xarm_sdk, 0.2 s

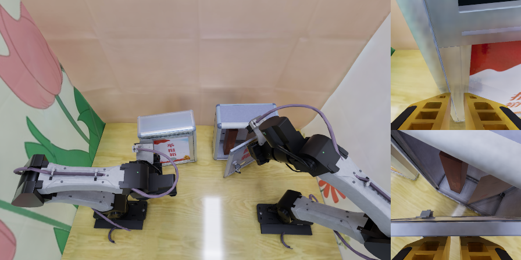R 167 -169 240, 52 31 -80, 52 -86 0, 7. L 167 194 177, 89 13 -44, 11 -99 -6, 11. Camera -163 1 873, 53 3 -85, 3 -100 -2
right.set_servo_cartesian([167.1, -168.9, 240.4, -180.0, -37.2, 31.1])
right.set_gripper_position(60)
left.set_servo_cartesian([166.7, 193.6, 177.0, -171.8, -63.7, -1.0])
left.set_gripper_position(97)

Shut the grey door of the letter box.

right.set_servo_cartesian([180.5, -161.8, 242.4, -179.7, -38.4, 22.9])
right.set_gripper_position(59)
left.set_servo_cartesian([152.7, 186.3, 193.1, -176.5, -61.5, 2.6])
left.set_gripper_position(91)
